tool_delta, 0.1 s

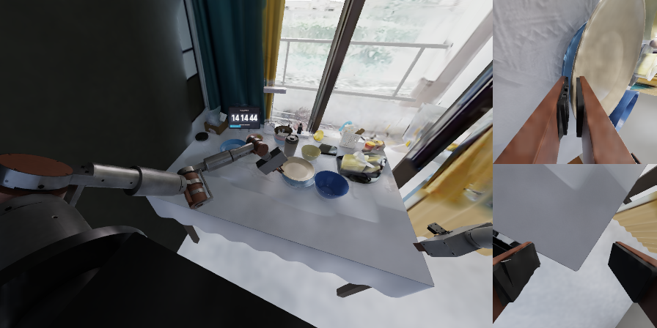R 617 599 213, 12 95 28, 95 -19 25, 72. L 185 686 638, 58 80 15, 78 -60 20, 6. Base. Head 23 45. Camera 766, -1 71 71, 100 1 0

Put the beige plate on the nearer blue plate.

R500500500500500500500 L504498503500501499494 B500500500
